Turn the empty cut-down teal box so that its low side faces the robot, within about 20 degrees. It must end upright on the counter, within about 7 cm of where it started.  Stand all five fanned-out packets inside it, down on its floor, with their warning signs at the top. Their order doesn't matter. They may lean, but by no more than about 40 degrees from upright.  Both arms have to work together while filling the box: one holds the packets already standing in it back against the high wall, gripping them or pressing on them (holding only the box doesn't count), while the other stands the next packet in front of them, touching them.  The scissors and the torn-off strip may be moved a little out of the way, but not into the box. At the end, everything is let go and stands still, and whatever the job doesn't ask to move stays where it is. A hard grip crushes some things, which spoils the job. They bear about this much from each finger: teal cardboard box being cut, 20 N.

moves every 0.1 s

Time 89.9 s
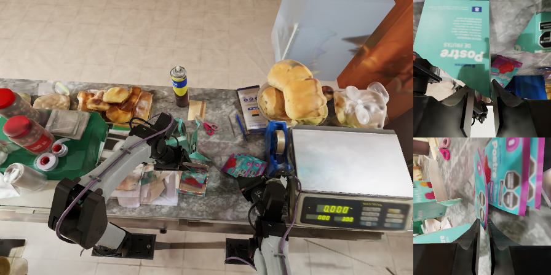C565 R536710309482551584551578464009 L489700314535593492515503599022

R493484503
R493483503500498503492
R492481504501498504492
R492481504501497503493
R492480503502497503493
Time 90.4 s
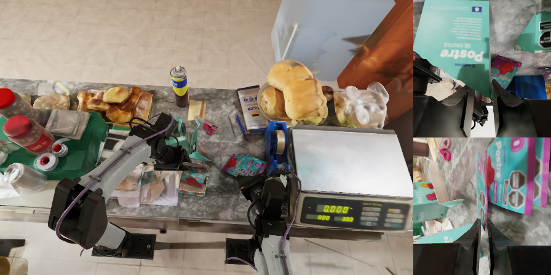C565 R535708310483552584551577462007 L489700314535593492515503599022

R492479503502497503494
R493479502502497503494
R492472501501497504494
R492464502502497504495
R492449501501495501495
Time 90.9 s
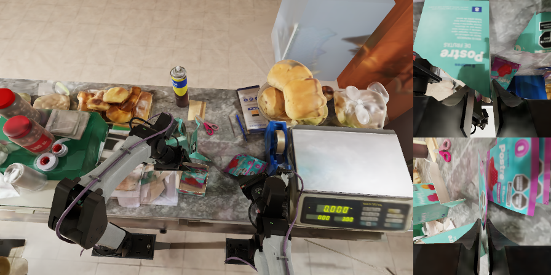C565 R536705309485556582551575458006 L489700314535593492515503599022

R492435502500493498495
R491430502496489490495
R490435501492486484495
R485452494488475475495
R484466487485466469495
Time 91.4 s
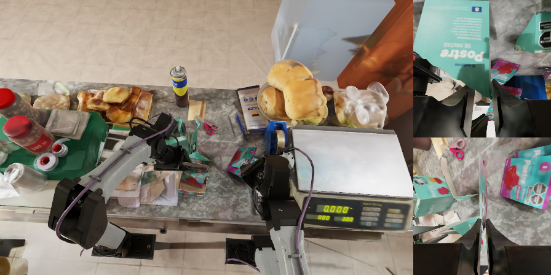C565 R535684311488567574572557461006 L489700314535593492515503599022

R482471481486458466495
R481471479487454465495
R483469478495444471495
R487468479501434478495
R488470480504427484495
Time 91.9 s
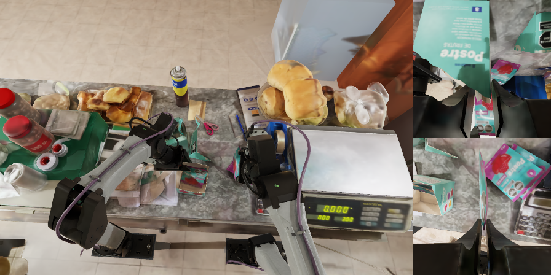C565 R532678305484583553599512510006 L489700314535593492515503599022

R481470482505420489495
R474472483506419496495
R472474482507421502495
R470477482507423506495
R467477483507424509495
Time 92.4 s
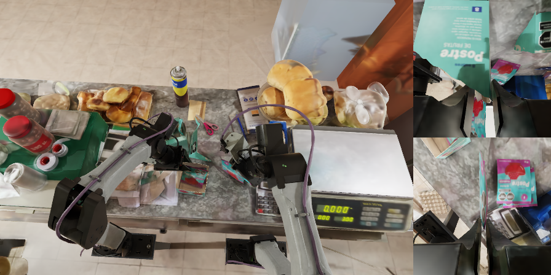C565 R532674301461589525554500584006 L489700314535593492515503599022

R451480489507429517495
R438483493505434525495
R426486498504452528495
R418485502503469530495
R425481503503484526495
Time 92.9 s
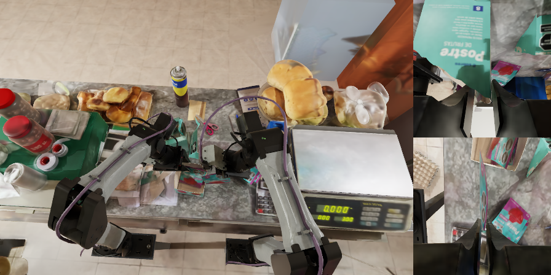C565 R518677300449586493493503600007 L488700314534594492514504599023

R427479507502492526495 L503500501
R440478510502497525495 L503499501
R450478513502499525495 L503499502
R459477513503500524495 L503499502
R468477508502500521495 L503499502
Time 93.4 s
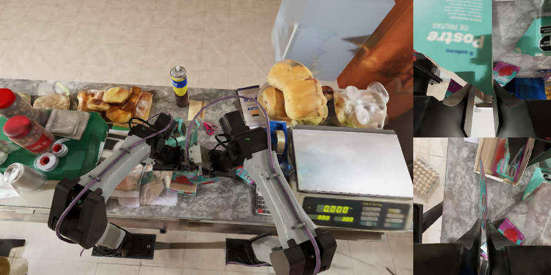C565 R509677301444582491488503599006 L488700314533594492514504599022

R471477505502499519495 L503499502
R473478504501499518495 L503499501
R475479502501499516495 L503499501
R479481500500499514495 L503499501
R483484497499498511495 L502499501
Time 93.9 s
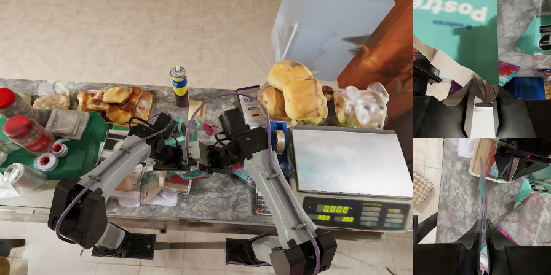C565 R504674304437577494489499599006 L488700314534594492514503599022

R488488495498498509495 L502500501
R490491494498498508495 L502500501
R490491494498498507495
R491492495498498507495
R492493495498498506495
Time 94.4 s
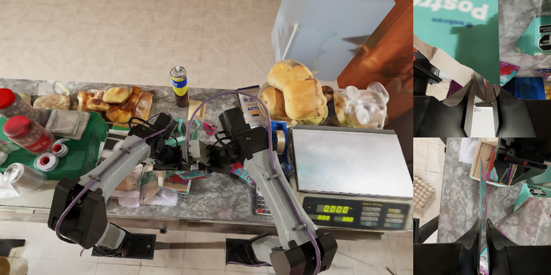C565 R503673303434575493489499599007 L488700314534594492514503599022

R494495496499498505495
R496498496499499503495
R498499497
hold
R502501499
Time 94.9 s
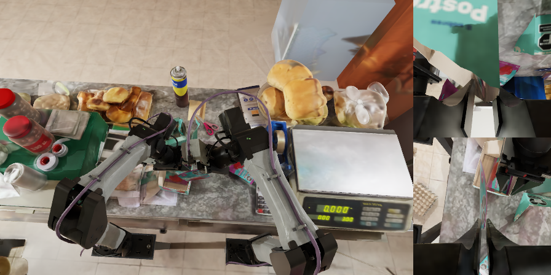C565 R500671302429570491487500599006 L489700314535593493514503599022

R504503500
R509506501501501494495 L497500500
R509506501501501494495 L497501500
R509506501501501494495 L497501500
R509506501501501494495 L497501500
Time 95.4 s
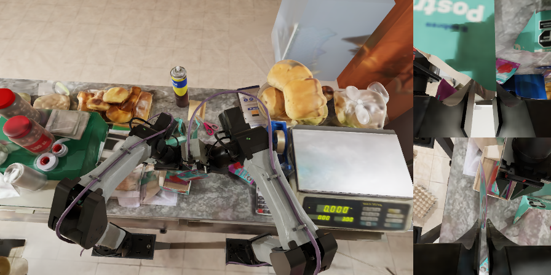C565 R500671302429570491487500599006 L489700314536593493515502599022

R507505501501501495495 L497501500
R505504500500501497495 L497501500
R503502499 L497501499
R502501499 L498500499
R501501498 L498500499
